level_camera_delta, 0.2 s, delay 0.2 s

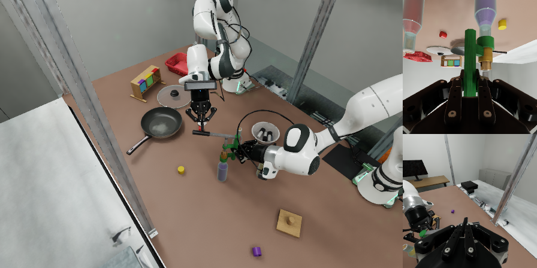R 4 698 623, 7 52 -85, -100 -2 -9, 0. L 150 847 639, -67 47 57, -63 3 -77, 21. Camera 1100, 0 76 65, 100 0 0

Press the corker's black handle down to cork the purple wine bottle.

R482585490498498498499 L501508499499500499479
